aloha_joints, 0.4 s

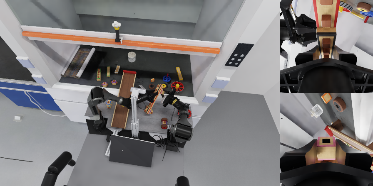R joints -7 60 -18 -79 -50 6, 259 -167 131, 71 65 -26, -58 33 -75, 31. L joints -66 95 -41 -21 -48 -6, 232 -101 152, 62 -78 -4, 73 59 -33, 31. Camera -461 -101 1108, 57 10 -82, 17 -98 1
[-1.156, 1.650, -0.718, -0.359, -0.839, -0.112, 0.36, -0.127, 1.042, -0.318, -1.381, -0.870, 0.096, 0.36]

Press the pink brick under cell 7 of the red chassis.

[-1.156, 1.650, -0.718, -0.359, -0.840, -0.112, 0.18, -0.132, 1.048, -0.335, -1.404, -0.870, 0.095, 0.18]
